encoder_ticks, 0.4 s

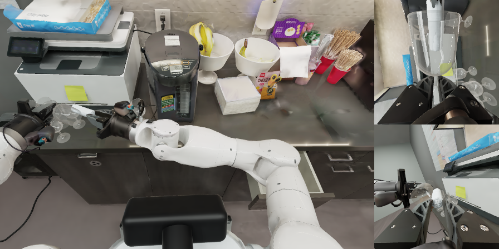R joints -24 -71 10 -103 86 5 -19, 438 261 247, 44 90 -6, 85 -43 -31, 15. L joints -2 21 5 -124 5 2 -15, 459 386 255, 94 -17 -31, -30 9 -95, 7. Camera -5 1 756, 61 -6 -79, -5 -100 4
1777,1240,2164,881,3032,2101,1834,15,2020,2287,2110,641,2105,2071,1877,7

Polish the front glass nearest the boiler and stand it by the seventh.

1777,1240,2164,881,3032,2101,1835,0,2023,2259,2110,710,2104,2026,1884,0
